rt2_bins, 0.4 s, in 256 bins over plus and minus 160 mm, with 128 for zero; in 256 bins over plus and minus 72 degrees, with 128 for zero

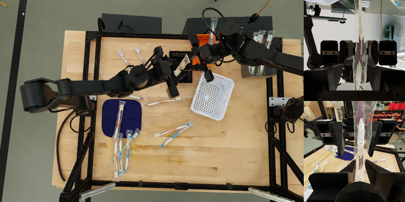R 152 43 220, -36 89 -30, 93 37 0, 18. L 142 40 252, 37 -93 -6, 93 37 -1, 42. Camera -48 154 873, 10 0 -100, 3 -100 0

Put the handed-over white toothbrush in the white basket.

0 126 113 129 124 124 129 255 121 149 128 129 131 128 119
